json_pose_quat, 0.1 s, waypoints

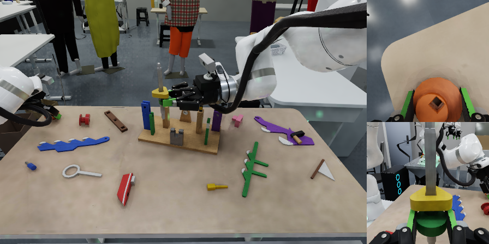R 467 45 232, -27 96 0, 96 27 3, 40. L 678 563 14, 48 -16 -87, -31 -95 0, 60. Camera -75 5 557, 79 -3 -61, -2 -100 2
{"right": {"position": [0.467, 0.045, 0.232], "rotation": [0.555, -0.421, -0.569, -0.436], "gripper": 0.040}, "left": {"position": [0.678, 0.563, 0.014], "rotation": [0.040, 0.953, -0.154, 0.256], "gripper": 0.060}}

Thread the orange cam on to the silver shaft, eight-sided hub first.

{"right": {"rotation": [0.556, -0.421, -0.568, -0.436], "gripper": 0.000}, "left": {"position": [0.676, 0.560, 0.044], "rotation": [0.038, 0.954, -0.153, 0.256], "gripper": 0.020}}
